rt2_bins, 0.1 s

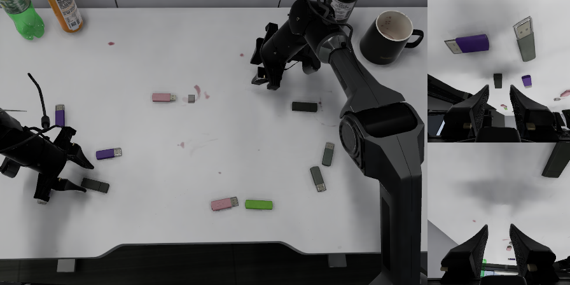R 490 -115 46, 7 33 -94, -100 2 -7, 42. L 247 245 39, -11 -48 -87, 97 -24 1, 42. Camera 0 -1 852, 37 -2 -93, 0 -100 2

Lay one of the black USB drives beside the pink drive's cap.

0 128 128 128 128 128 128 149 128 128 128 128 128 128 147
